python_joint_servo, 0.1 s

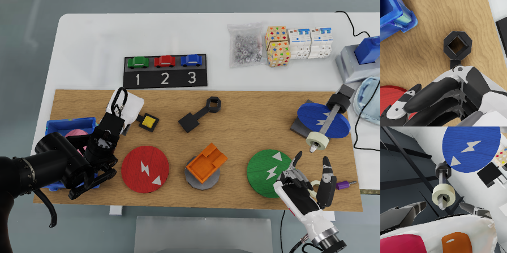R joints -16 -25 58 109 70 4 2, 368 -203 201, 94 -26 21, 34 64 -69, 54, tips -26 108 191, -28 179 198, -32 130 140, -50 131 138, -69 135 136. L joints -67 20 27 -63 84 10 31, 483 248 64, 2 10 -99, 94 -33 -1, 62, tips 26 108 192, 27 185 198, 33 132 139, 50 134 137, 68 137 135. Camera 174 23 875, 34 7 -94, 9 -100 -4
right.servo_j([-0.275, -0.440, 1.015, 1.895, 1.222, 0.066, 0.040])
right.gripper.move(0.054)
right.move_thumb(-0.026, 0.108, 0.191)
right.move_index(-0.028, 0.179, 0.198)
right.move_middle(-0.032, 0.130, 0.140)
right.move_ring(-0.050, 0.131, 0.138)
right.move_little(-0.069, 0.135, 0.136)
left.servo_j([-1.168, 0.340, 0.463, -1.104, 1.462, 0.172, 0.548])
left.gripper.move(0.062)
left.move_thumb(0.026, 0.108, 0.192)
left.move_index(0.027, 0.185, 0.198)
left.move_middle(0.033, 0.132, 0.139)
left.move_ring(0.050, 0.134, 0.137)
left.move_little(0.068, 0.137, 0.135)

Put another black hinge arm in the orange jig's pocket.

right.gripper.move(0.062)
left.servo_j([-1.168, 0.304, 0.477, -1.072, 1.483, 0.174, 0.554])
left.gripper.move(0.070)
